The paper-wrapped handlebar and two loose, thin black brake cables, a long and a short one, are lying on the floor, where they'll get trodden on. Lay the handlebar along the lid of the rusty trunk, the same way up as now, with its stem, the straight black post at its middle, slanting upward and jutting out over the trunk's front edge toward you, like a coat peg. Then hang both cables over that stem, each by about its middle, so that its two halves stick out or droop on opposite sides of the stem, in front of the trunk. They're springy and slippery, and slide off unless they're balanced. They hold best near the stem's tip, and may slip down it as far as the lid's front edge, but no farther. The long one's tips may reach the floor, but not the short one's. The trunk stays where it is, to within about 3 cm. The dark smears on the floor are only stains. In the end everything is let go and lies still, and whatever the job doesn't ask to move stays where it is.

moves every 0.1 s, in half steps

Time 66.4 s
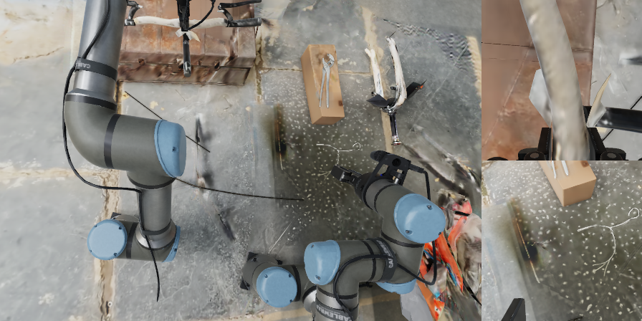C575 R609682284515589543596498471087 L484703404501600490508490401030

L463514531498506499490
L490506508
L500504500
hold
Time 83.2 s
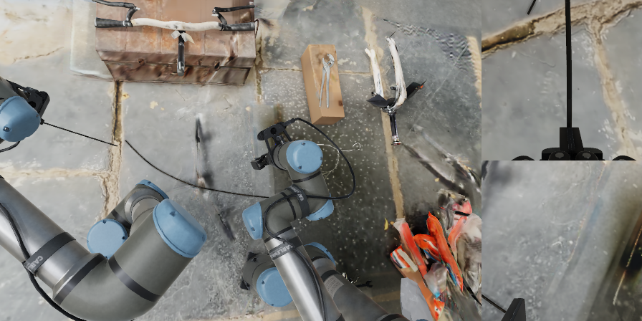C575 R555729304497597523584490554087 L390707317500600500473500404002

R336654463479422488500
R340660433479416488500
R357644436481426489500
R390624423483434490500
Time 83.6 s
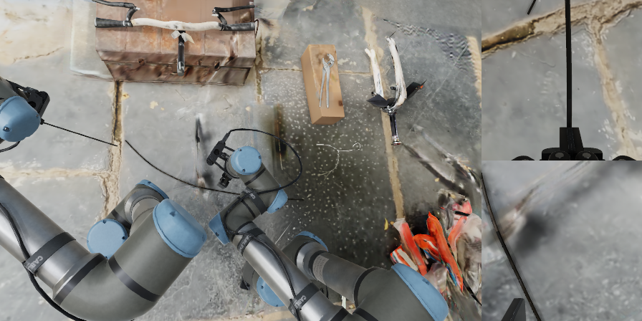C575 R529754295496599510551494586087 L390707317500600500473500404002

R410612416485440491500
R400632394481426489500
R445580428488454493500
R478536466496480495500
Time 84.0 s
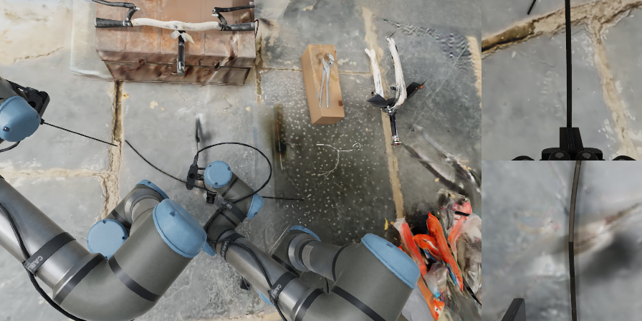C575 R516772280500600500518500598087 L390707317500600500473500404002

R496510491
hold
hold
hold
